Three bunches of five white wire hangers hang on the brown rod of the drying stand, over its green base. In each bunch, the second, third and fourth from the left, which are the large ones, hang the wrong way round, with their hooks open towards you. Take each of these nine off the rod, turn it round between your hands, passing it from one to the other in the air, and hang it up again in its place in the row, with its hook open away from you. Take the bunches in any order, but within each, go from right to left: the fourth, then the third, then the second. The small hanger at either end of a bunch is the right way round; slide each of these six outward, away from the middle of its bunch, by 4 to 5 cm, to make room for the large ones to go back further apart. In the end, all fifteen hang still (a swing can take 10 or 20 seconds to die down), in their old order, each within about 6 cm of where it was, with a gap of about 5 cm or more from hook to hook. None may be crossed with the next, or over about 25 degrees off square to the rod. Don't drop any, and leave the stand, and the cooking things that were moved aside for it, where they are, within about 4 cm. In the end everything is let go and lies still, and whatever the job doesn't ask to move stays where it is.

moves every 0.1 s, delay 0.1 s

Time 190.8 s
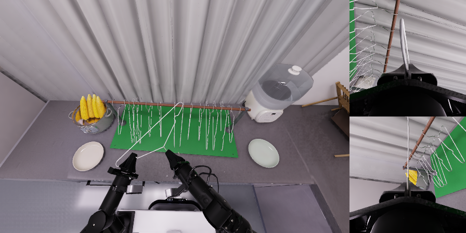C558 R493619284437522575531595499002 L458629285532492595473404501002

R500498500 L497496499500500497500
R500498500 L497497499
L498498499
L498498499
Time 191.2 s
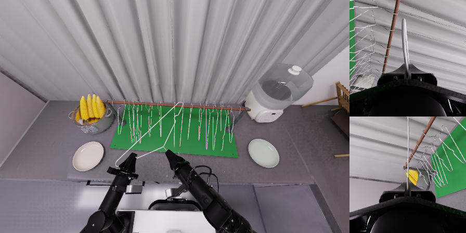C558 R493618284437521575531595499002 L458629285532492595471404502002

L498498499
L498498499
L498498499
L499499500
L499499500
hold
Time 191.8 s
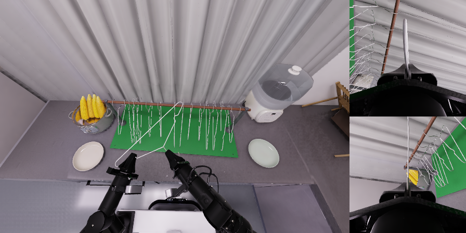C558 R493618283437521575531595499002 L458629284532492594470405502002

hold
R500501500499501499540
R501500500499501499540
R502502499499501499540
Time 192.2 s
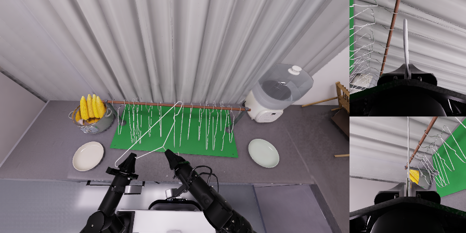C558 R493616283437520575529596500022 L458628284532492594468405502002

R502507497499500498528
R507506491498500498514 L501502500
R512504484498500498505 L501502500
R518502477 L499505501497499499499
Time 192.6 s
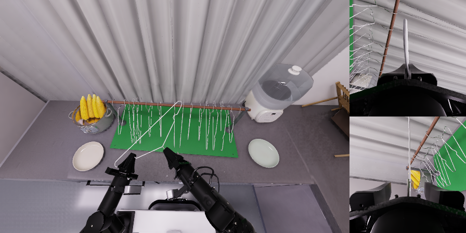C558 R495615282437519575529596500059 L457628284532491595469405502002

R521502474498501498500 L497509501495498495499
R520504475498501497500 L495519500490496490499
R519505479498501497500 L495527499486495487499
R513509486498501496500 L497539496480494482499
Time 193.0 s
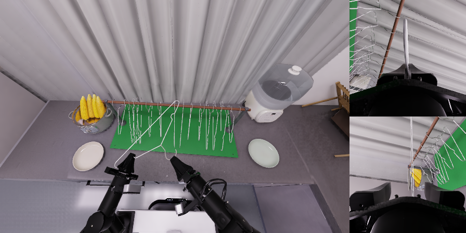C558 R502611272436518575527596501059 L456631284527496596460408507002

R508511492498501496500 L498547494475493479499
R502513498498501495500 L504548492472492475499
R499514501498501495500 L509545492472492473499
R497514503498501495500 L522540501474491472499
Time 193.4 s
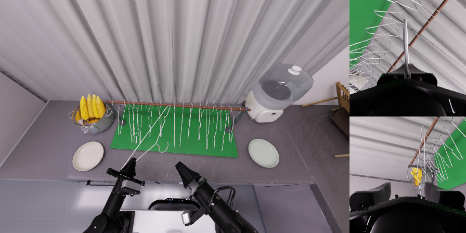C558 R505611270436518575527596501059 L454645282519518596435429526002

R497513503498501495500 L532534509476490472499
R497513503498501496500 L541525525482488473499
R497513502498501496500 L545518535487486475499
R496512502499501496500 L547512546492484475499
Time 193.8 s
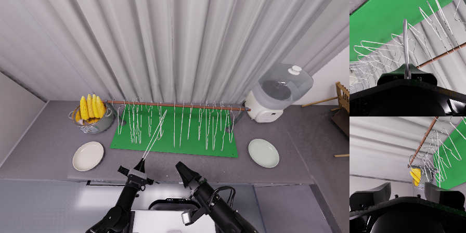C558 R505611270436519575528596500059 L463654286514536592415457530002

R497509502499501497500 L546508552496482475499
R498505502 L543506555499482476499
R498503502 L540503556501482477499
R498502501 L533500553503485481499
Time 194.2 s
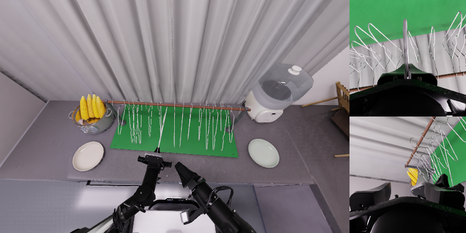C558 R505613270437521575531595499059 L482662305505543590401490510002

L527497549504488484499
L515494544505495491499
L506490541506499497499
L499488536507502501499
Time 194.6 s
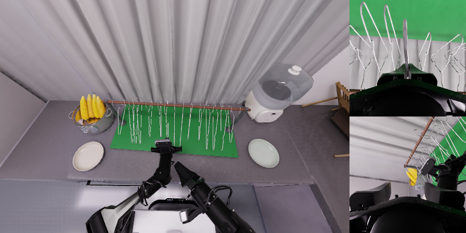C558 R504614270438521575531595499059 L489668321499545590400504497002

L498486533508503502499
L498493527507503502499
L498499523506502501499
L499506516504502502499
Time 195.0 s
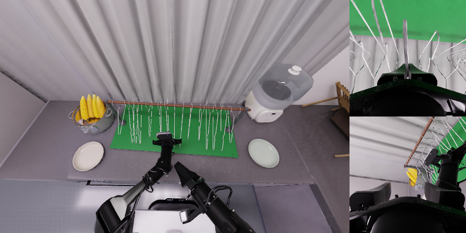C558 R504614270438521575531595499059 L489674331499544590400503497002

L500510511503502502499
L501506506503502503499
L500504503503502503499
L498494501503503503499
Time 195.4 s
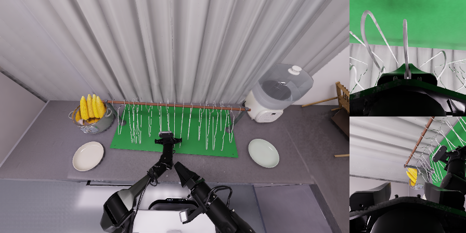C558 R504614270438521575531595499059 L490683335497546589400502496002

L497489499504503502499
L497488498503503502499
L496488497503502503499
L496488497503502503499
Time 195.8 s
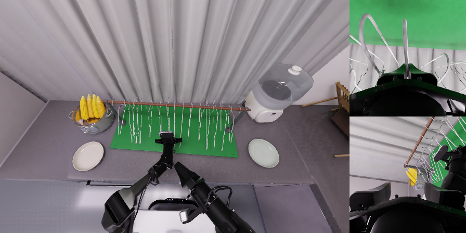C558 R504614270438521575531595499059 L490683335498546589400503496002

L496488497503502502499
L497489497503502502499
L498489497502501501499
L499489498
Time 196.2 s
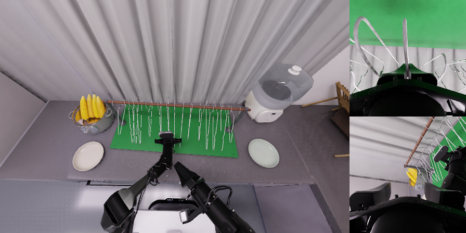C558 R504614270438521575531595499059 L490683335498545589400501498002

L499490499
L499491500
L499494500
L500497500
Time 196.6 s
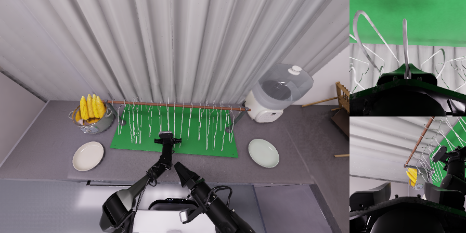C558 R504614270438521575531595499059 L490681334499544590400500499002

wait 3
L498499502
L496499503
L497500502
L498500502
L500502501
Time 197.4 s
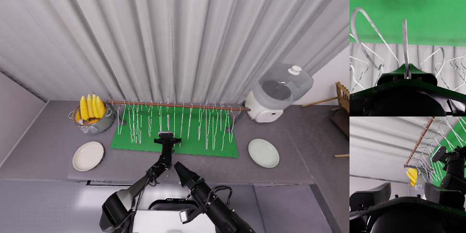C558 R504614270438521575531595499059 L489681335499544590400501498002

L501504501500500501499
L501506501
L501508501
L501507501
L500508501
L500509501498500502514
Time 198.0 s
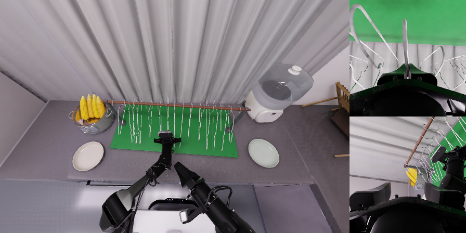C558 R504614270438521575531595499059 L489680335499543590400501498002

L500509501498500502512
L501508501498500502508
L501509501
L501508500
